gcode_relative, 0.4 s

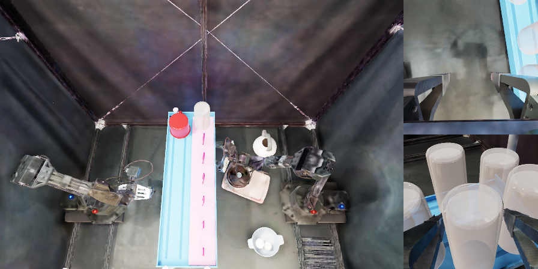R 214 -20 140, 32 92 -22, 94 -33 1, 62. L 44 273 83, 36 -28 -89, -17 -96 23, 62. Camera -208 -7 1213, 43 2 -90, 1 -100 -1

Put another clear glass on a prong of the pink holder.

T1 G91 G1 X0.7 Y-0.1 Z-0.5 A0.1 B0.3 C0.1 S41.0
